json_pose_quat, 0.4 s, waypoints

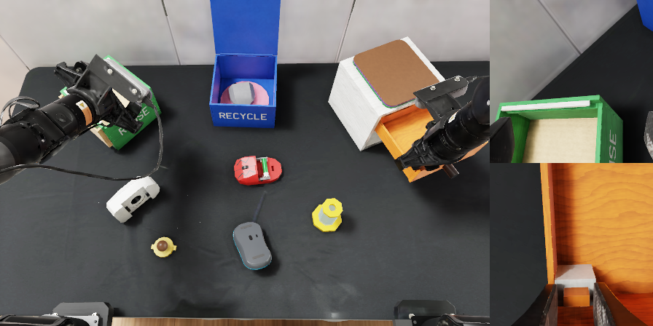R 294 -306 126, 13 5 -99, 38 -92 0, 21. L 429 244 187, 81 -21 -55, -49 -76 -43, 78. Camera -1 -5 718, 44 3 -90, 0 -100 -3
{"right": {"position": [0.294, -0.306, 0.126], "rotation": [0.012, -0.978, -0.194, -0.071], "gripper": 0.021}, "left": {"position": [0.429, 0.244, 0.187], "rotation": [0.069, -0.812, 0.339, -0.470], "gripper": 0.078}}

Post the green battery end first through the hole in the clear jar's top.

{"right": {"position": [0.293, -0.307, 0.136], "gripper": 0.032}, "left": {"position": [0.429, 0.243, 0.187]}}
